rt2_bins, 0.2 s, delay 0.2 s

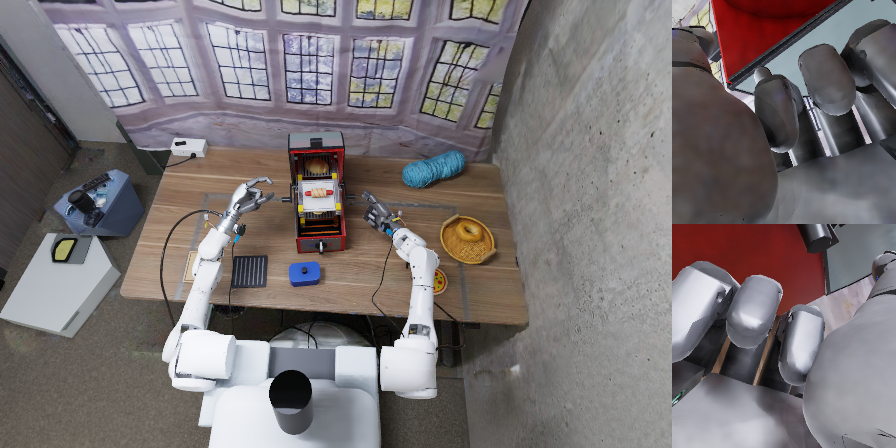R 671 -146 176, 54 80 26, -38 -5 93, 51, tips -50 -135 238, -48 -199 239, -15 -137 142, 7 -135 145, 23 -142 130. L 609 178 277, 22 -97 11, 98 21 -7, 39, tips -39 140 232, -38 188 232, -12 139 145, 10 140 147, 28 145 133. Camera -161 -49 1350, 52 0 -86, 4 -100 2

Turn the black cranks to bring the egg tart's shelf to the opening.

0 128 128 128 128 128 128 120 128 128 128 128 128 128 128 128 128 128 128 128 128 128 128 128 131 122 106 149 125 143 128 128 128 128 128 128 128 128 128 128 128 128 128 128 128
